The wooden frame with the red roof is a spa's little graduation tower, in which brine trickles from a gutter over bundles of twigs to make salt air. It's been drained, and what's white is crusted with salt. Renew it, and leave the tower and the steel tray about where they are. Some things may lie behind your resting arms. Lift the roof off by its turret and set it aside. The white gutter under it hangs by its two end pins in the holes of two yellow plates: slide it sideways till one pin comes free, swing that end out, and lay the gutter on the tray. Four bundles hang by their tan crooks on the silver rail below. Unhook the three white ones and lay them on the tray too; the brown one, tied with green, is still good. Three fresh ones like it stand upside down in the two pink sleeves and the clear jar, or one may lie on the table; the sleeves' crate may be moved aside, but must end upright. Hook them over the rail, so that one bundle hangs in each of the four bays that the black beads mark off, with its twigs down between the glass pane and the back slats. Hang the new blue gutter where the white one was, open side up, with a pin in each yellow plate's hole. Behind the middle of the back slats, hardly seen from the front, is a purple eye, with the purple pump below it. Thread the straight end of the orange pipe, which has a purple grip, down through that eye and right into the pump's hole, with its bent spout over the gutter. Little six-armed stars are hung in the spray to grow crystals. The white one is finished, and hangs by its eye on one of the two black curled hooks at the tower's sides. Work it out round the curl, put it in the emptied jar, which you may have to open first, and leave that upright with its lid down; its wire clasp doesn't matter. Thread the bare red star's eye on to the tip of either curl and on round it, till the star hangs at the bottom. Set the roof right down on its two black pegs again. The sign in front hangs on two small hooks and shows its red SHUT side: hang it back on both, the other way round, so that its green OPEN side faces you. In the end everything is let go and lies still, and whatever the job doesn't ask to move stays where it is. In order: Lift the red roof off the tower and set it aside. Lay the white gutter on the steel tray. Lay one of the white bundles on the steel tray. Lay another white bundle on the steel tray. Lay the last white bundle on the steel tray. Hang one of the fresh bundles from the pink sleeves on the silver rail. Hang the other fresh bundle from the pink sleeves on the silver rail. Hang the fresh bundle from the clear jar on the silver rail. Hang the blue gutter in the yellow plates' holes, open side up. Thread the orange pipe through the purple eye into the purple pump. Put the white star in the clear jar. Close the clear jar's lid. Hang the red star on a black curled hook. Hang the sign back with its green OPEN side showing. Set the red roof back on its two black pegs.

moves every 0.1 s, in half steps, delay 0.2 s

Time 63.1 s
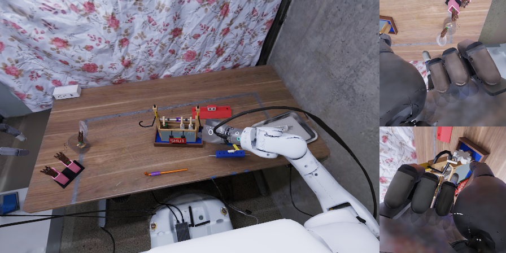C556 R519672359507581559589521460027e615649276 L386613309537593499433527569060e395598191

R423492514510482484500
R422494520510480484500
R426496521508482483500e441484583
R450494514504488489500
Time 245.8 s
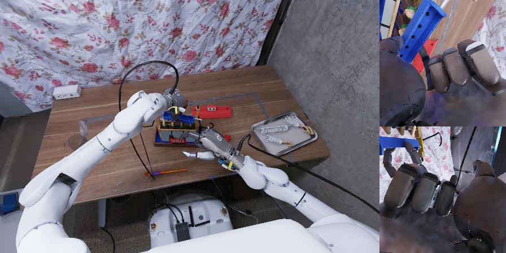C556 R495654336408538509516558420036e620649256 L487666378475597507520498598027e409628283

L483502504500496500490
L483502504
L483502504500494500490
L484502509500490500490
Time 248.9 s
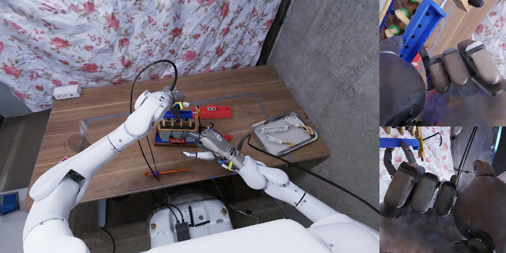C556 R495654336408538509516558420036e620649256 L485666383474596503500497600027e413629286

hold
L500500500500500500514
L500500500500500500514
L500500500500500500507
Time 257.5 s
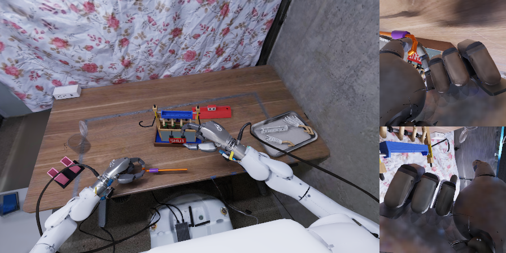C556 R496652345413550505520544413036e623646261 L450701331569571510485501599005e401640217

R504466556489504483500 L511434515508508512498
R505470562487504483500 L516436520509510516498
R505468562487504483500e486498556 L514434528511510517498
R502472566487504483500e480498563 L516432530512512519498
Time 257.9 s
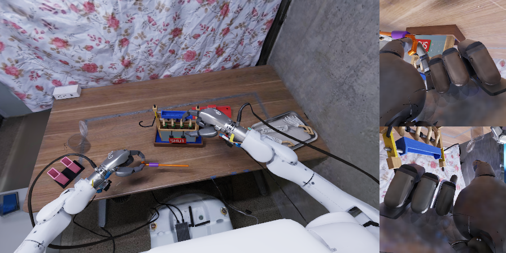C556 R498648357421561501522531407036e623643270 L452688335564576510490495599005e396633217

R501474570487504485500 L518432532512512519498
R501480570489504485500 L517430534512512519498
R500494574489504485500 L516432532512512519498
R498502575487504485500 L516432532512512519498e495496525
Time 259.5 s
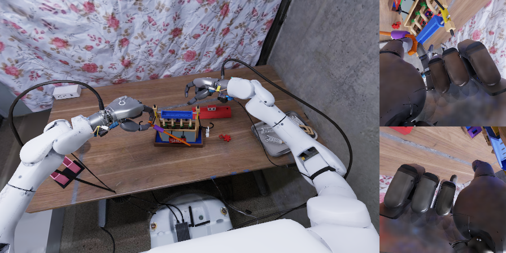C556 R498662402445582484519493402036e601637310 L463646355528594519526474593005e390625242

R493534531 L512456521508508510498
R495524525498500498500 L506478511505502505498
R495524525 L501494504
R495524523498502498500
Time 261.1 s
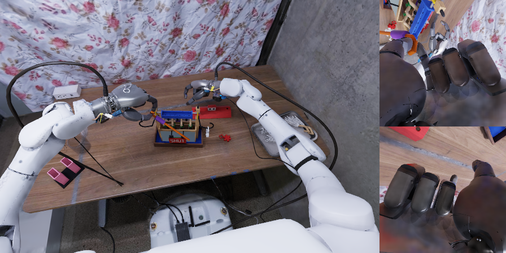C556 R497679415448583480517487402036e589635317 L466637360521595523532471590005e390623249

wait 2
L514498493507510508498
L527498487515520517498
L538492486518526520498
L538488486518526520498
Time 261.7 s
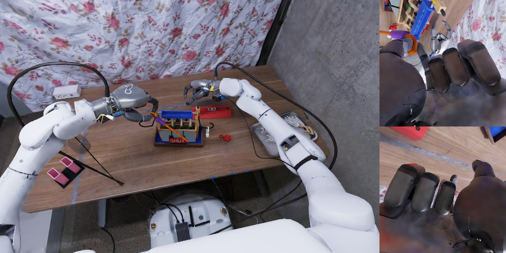C556 R496679415448583480517488402036e589635317 L468638359516595526540469586004e390623251

L538488486518524520498
L537490488518524520498
L539490490518526520498
L536490493518526520498
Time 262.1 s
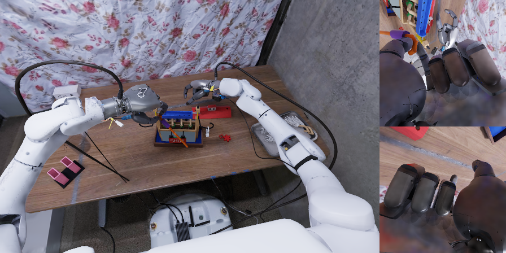C556 R496679415448583480517488402036e589635317 L475637356507593536559467574004e391622257

L535488501518524520498
L531490509518524522498
L531490519518524522498
L529488527518524520498
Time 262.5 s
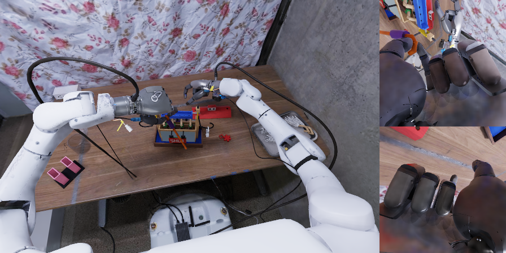C556 R496679415448583480517488402036e589635317 L481637355500588547576469558004e395621266

L526488542518526520498
L525488555518526520498
L519486565515522517498
L514486568512518513498
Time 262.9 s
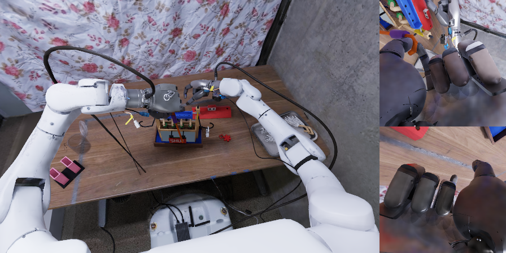C556 R496679415448583480517488402036e589635317 L485636364495581559589476540004e401618280

L509488563510514510498e524450550
L505490562507510508498e518444541
L495492569505508507498
L496494565503508507498
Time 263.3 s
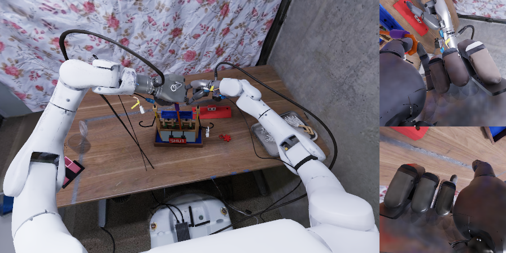C556 R496679415448583480517488402036e589635317 L487635377495575565594482528004e408611292

L502490539
L499490535503502503498e499452512
L496494538503502503499e496446509
L490500539503502505499
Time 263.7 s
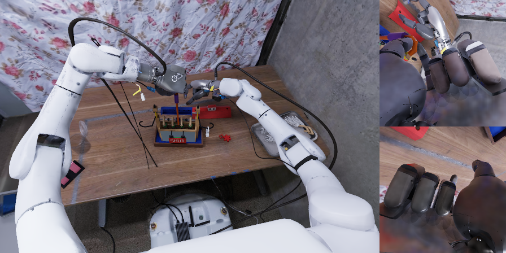C556 R496679415448583480517488402036e589635317 L488634387497574567596483524004e412603298

L489498532503502505499
L497496524
L500496520e503468505
L500496518502500502500e499466504
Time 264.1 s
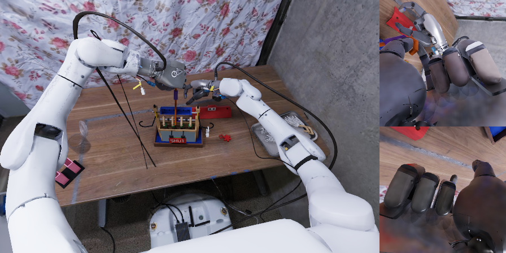C556 R496679415448583480517488402036e589635317 L486635393495573568597486522003e413596300

L492498517
L492498519502500502500
L498496518502502500500
L500496510
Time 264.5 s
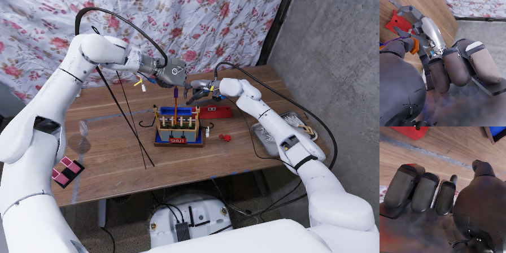C556 R496679415448583480517488402036e589635317 L486635396495572569597487521002e414592301

L501496504e498486500
Le496488499
L493498503
L496498501
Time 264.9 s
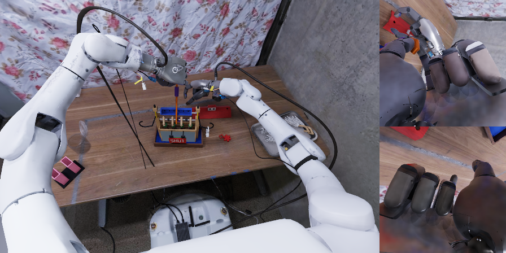C556 R496679415448583480517488402036e589635317 L486635397496572569597486520001e414591301

hold
hold
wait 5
L499496494
L501494488
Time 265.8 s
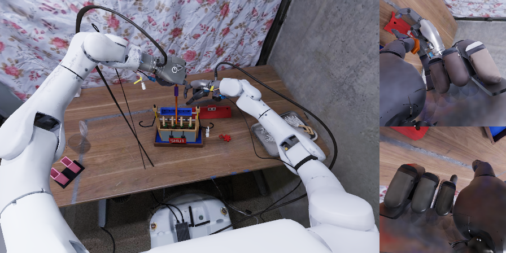C556 R496679415448583480517488402036e589635317 L486634397495572569597487520001e414590301

L501492486
L501494484
L502494482
L502494482e484484488
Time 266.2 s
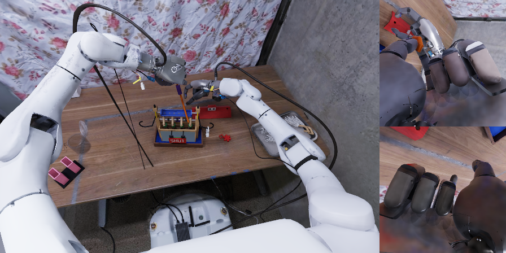C556 R496679415448583480517488402036e589635317 L485632395495572569597486521000e412589300

L502476492e495468497
L496460507
L501446516
L506444518
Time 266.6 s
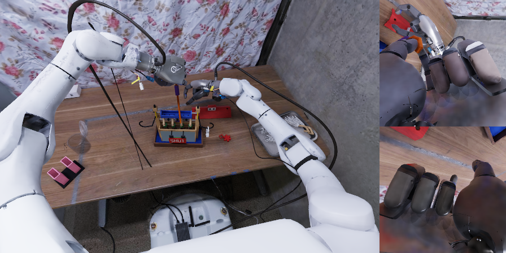C556 R496679415448583480517488402036e589635317 L485628394495572569597487521000e412586299

L502446519
L502444519e525444509
L504444517e527440508
L500444520
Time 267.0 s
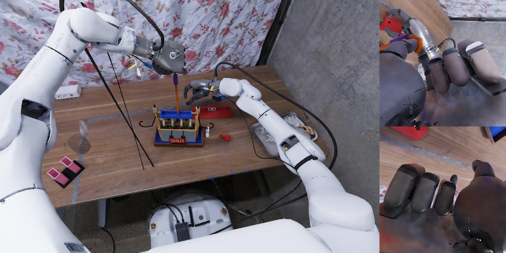C556 R496679415448583480517488402036e589635317 L486618397496572569597486520000e416578302

L499468512
L502488502
L503502497
L505504497
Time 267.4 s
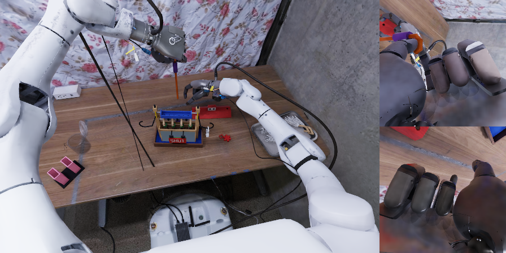C556 R496679415448583480517488402036e589635317 L485610400495572570597486521000e420571303

L504502499
L504502499
L505502497
L503502497
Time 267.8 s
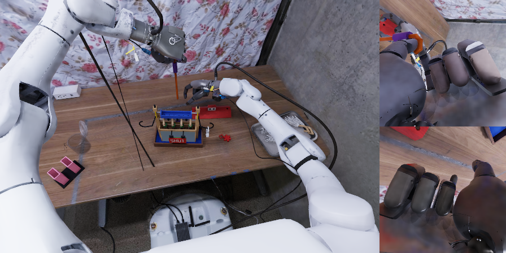C556 R496679415448583480517488402036e589635317 L486610400495572569597486521000e420571303

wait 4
L501516496
L501528496
L499536496
L499536496
L501536494
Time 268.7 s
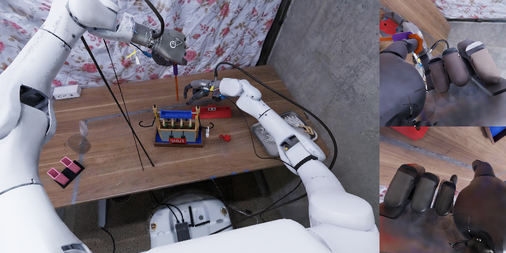C556 R496679415448583480517488402036e589635317 L486614399495572569597487520000e418573302

L501536494e485506493
L501534494e486504491
L493536496
L497532495
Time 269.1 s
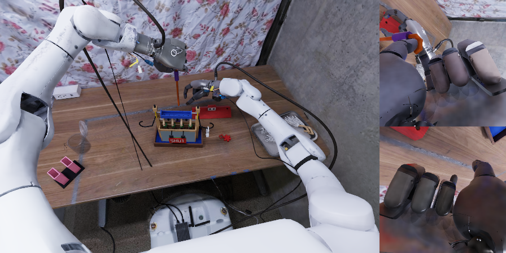C556 R496679415448583480517488402036e589635317 L486621398496572569597486520000e416576301

L499534494
L500534492
L500534492
L500532492
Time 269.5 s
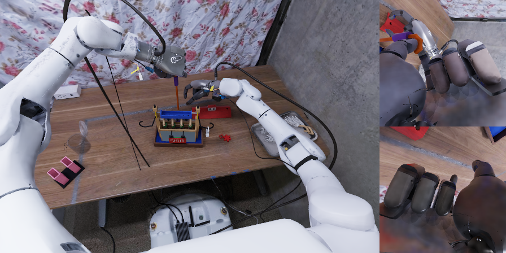C556 R496679415448583480517488402036e589635317 L485626397495572570597487520000e414578300

L499532494
L499532494
L499532494
L499522496
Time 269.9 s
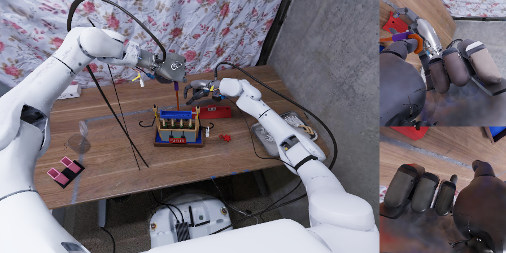C556 R496679415448583480517488402036e589635317 L486632396496572569597486520000e412581299

L499518496
L500518498
L500516498
L498516498
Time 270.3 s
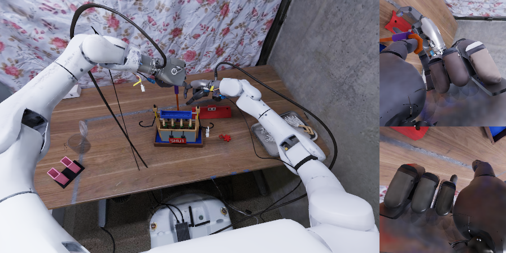C556 R496679415448583480517488402036e589635317 L486635395496572569597486520000e411584298

L498516498
L499518496
L501518496
L498512498
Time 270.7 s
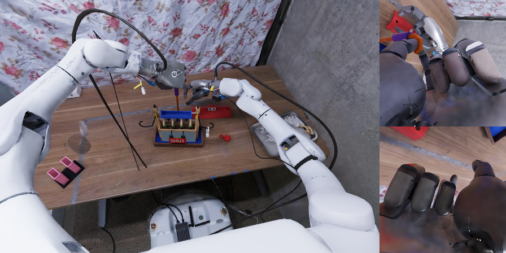C556 R496679415448583480517488402036e589635317 L486638395496572569597486520000e410585298

L498506500
hold
hold
hold
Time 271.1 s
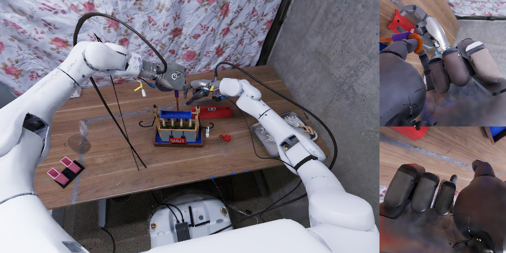C556 R496679415448583480517488402036e589635317 L485639394495572569597487520000e410586298

hold
L500504502
L499506504
L499506504
L502506502
L503506503
L503506503
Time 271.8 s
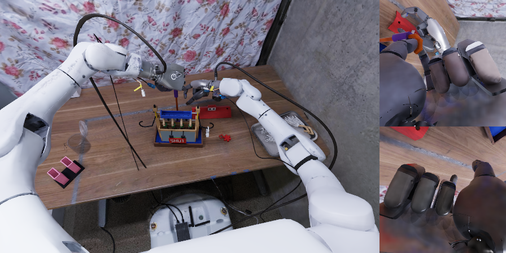C556 R496679415448583480517488402036e589635317 L485640395495572569597487521000e410586298

L502504502
L502504502
L502504502
hold
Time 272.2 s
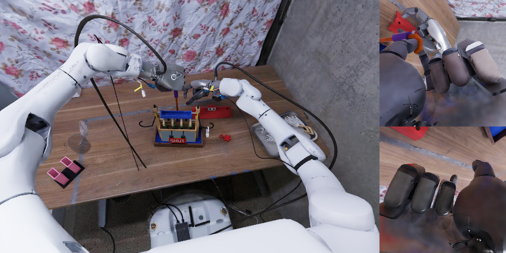C556 R496679415448583480517488402036e589635317 L484641396495572569597487521000e410586298

hold
hold
hold
hold
hold
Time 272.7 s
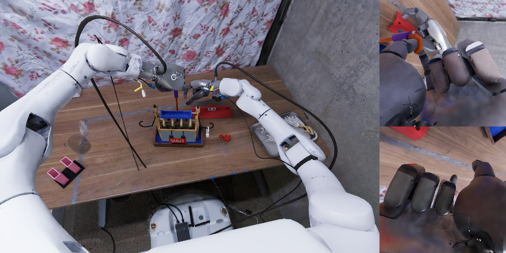C556 R496679415448583480517488402036e589635317 L485641396495572569597487521000e410586298

hold
L500502498
L500504498
L500506498
L500506498
L498508498
L497508497
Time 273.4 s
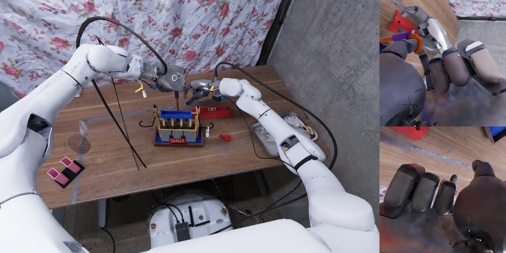C556 R496679415448583480517488402036e589635317 L485642396496572569597486520000e410587298

L497508497
L497506497
L498504500
hold
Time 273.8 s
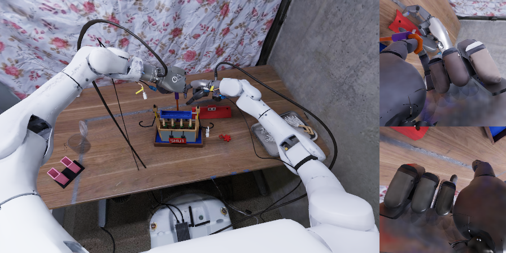C556 R496679415448583480517488402036e589635317 L486643395496572569597486520000e410588298

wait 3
L497504495504500501500
L498508489506500501500
L501510486506500499500
L503508486506500499500
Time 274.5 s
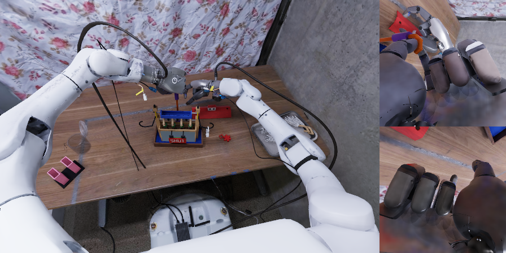C556 R496679415448583480517488402036e589635317 L485645394495570571597487520000e408589297

L501508486506500499500
L501506486506500499500
L501508486506500499500
L503508486506502499500
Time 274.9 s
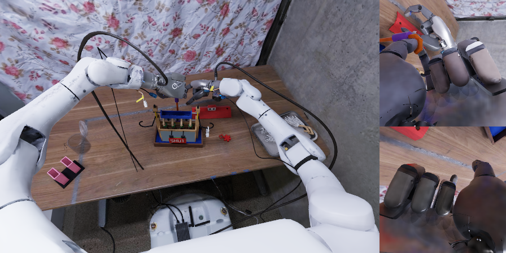C556 R496679415448583480517488402036e589635317 L485646392495567574597485520000e405591293

L503508486506502499500
L501508486508500500500
L501508486508500500500
L501508486
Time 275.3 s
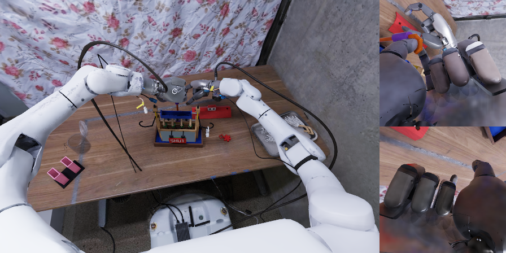C556 R496679415448583480517488402036e589635317 L485648390495563578597484519000e402594290

L501508486506500499500
L501506488508500500500
L501510484506500499500
L503510488506500499500
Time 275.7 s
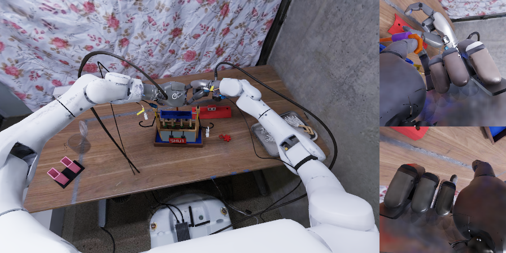C556 R496679415448583480517488402036e589635317 L485650388495559580597483518000e399596286

L500512490
L502512490504500501500
L499512494
L501516494
